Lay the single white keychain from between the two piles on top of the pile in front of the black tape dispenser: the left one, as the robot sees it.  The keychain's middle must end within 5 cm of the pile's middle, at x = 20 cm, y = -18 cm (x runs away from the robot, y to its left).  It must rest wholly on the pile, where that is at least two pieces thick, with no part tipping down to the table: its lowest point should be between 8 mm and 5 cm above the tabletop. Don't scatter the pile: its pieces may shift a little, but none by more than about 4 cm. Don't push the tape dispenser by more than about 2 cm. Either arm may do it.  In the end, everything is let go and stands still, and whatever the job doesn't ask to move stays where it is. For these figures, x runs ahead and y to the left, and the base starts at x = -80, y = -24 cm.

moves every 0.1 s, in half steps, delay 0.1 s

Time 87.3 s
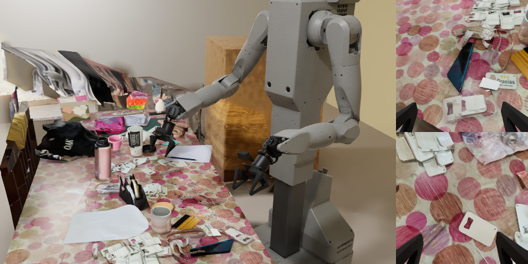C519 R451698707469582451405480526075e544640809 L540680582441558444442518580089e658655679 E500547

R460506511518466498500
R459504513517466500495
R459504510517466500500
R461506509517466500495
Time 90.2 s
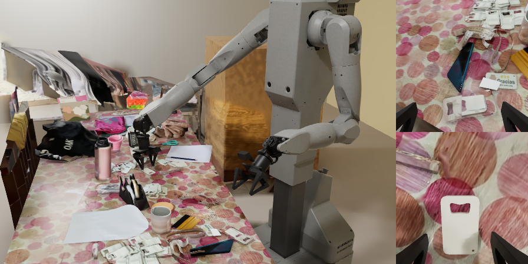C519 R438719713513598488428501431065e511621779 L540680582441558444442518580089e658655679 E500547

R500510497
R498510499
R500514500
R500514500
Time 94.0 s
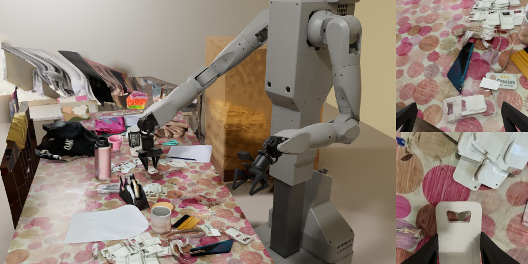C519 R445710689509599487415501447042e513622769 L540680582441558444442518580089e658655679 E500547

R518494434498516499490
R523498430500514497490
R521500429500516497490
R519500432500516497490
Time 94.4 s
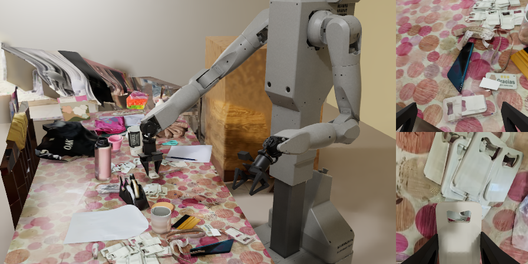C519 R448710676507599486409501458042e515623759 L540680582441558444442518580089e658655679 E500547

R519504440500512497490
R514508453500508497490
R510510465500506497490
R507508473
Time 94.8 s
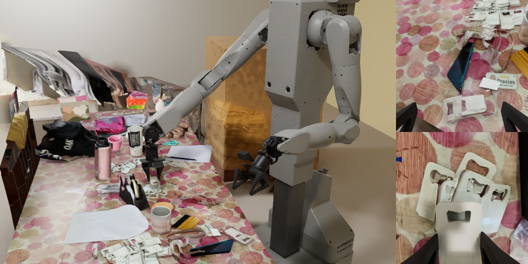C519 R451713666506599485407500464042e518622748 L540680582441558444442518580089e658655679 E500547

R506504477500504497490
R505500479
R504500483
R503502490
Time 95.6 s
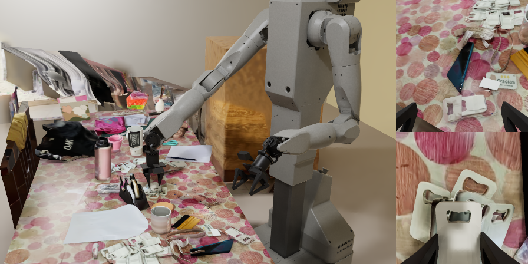C519 R452717662506599485406500466042e521620738 L540680582441558444442518580089e658655679 E500547

R500496497
R501494498
R501492498
R500494500
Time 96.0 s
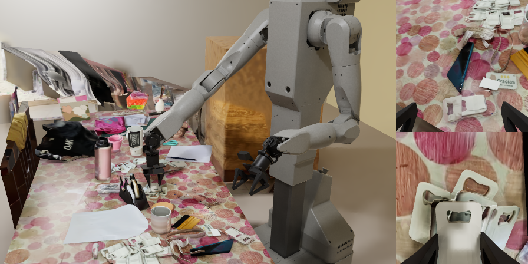C519 R452718661506599485406500466042e521620738 L540680582441558444442518580089e658655679 E500547

R502496501
hold
hold
hold
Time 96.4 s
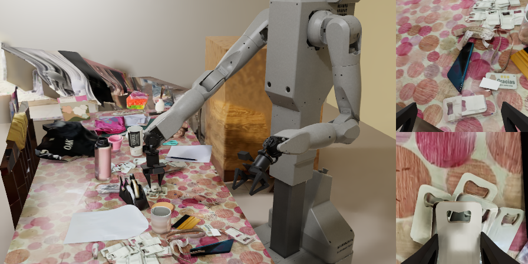C519 R452717661506599485406501466042e521620738 L540680582441558444442518580089e658655679 E500547

hold
R500498500500502500514
R498498499500502500512
R500500500500500500509
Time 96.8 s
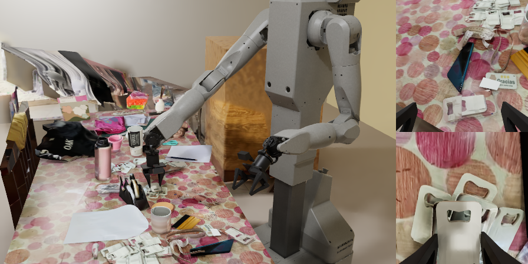C519 R452717661506599485406501467048e521620738 L540680582441558444442518580089e658655679 E500547

hold
hold
hold
R502466504
R501432508
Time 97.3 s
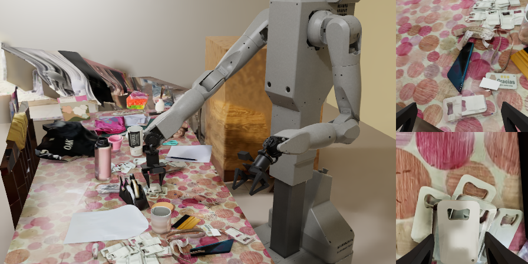C519 R453716660507599485406501467052e520620739 L540680582441558444442518580089e658655679 E500547

R496418527
R492428549
R500444566
R505456575
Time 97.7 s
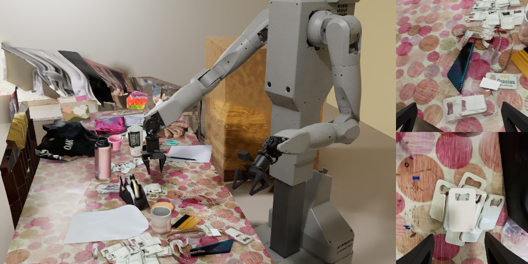C519 R453699663507598483406501467052e516622754 L540680582441558444442518580089e658655679 E500547

R505480555
R499500529
R501506506
R507504497
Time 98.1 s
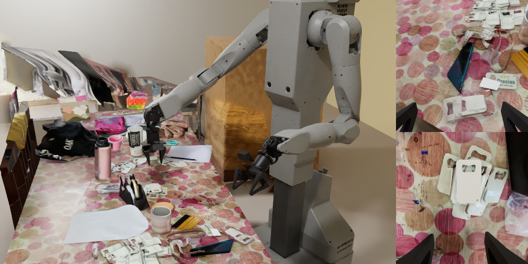C519 R452695672507599484405501468052e514623766 L540680582441558444442518580089e658655679 E500547

R507504497
R506504499
R506504499
R504502498
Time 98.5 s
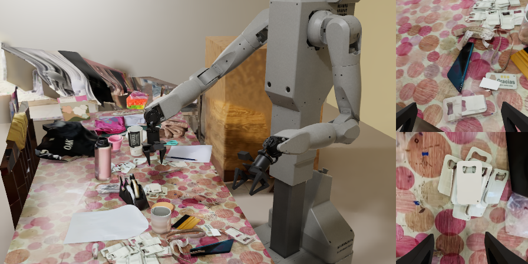C519 R453695672507599484405501468052e514623766 L540680582441558444442518580089e658655679 E500547

hold
hold
hold
hold
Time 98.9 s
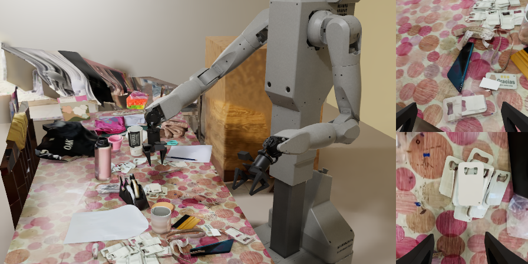C519 R453695672507599484405501467052e514623766 L540680582441558444442518580089e658655679 E500547

hold
hold
hold
hold
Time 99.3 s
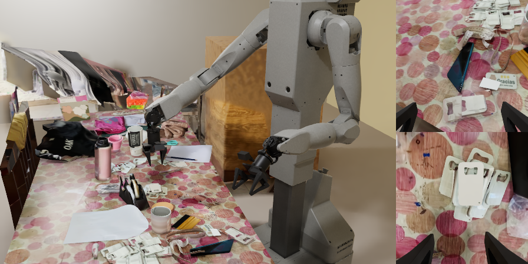C519 R453695672507599484405501467052e514623766 L540680582441558444442518580089e658655679 E500547

hold
hold
hold
hold
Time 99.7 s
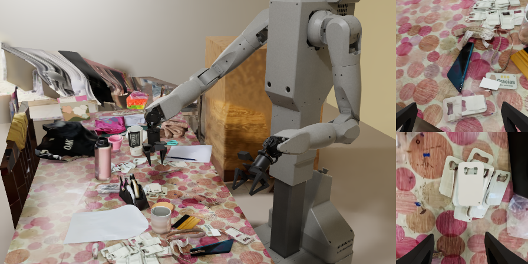C519 R453695672507599484405501467052e514623766 L540680582441558444442518580089e658655679 E500547

hold
hold
hold
hold
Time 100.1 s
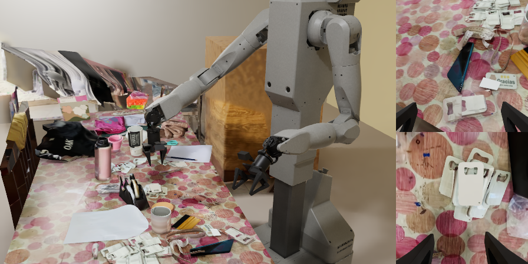C519 R453695672507599484405501467052e514623766 L540680582441558444442518580089e658655679 E500547

done
